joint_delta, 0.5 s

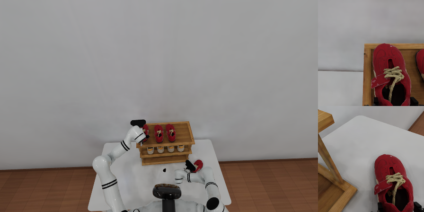R joints 51 107 -158 -77 23 92 -220, 357 -277 48, 39 -51 -77, -80 -60 0, 58. L joints -99 -58 133 71 -88 -90 -55, 484 134 453, 50 0 -87, 1 -100 0, 58. Camera -85 46 1366, 70 -4 -72, -6 -100 -1

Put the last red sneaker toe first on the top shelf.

R492503511500489505489459 L493451518508528521453459
